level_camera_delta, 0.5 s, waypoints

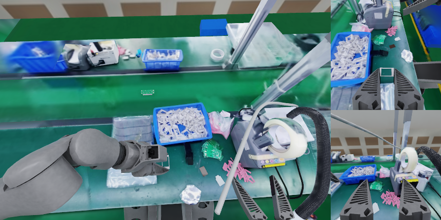R 291 491 2, -1 34 94, 100 2 1, 119. L 4 565 64, 50 87 2, 6 0 -100, 50. Camera 651, 1 89 46, 100 -1 0

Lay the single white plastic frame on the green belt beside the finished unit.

L452480518501482500495
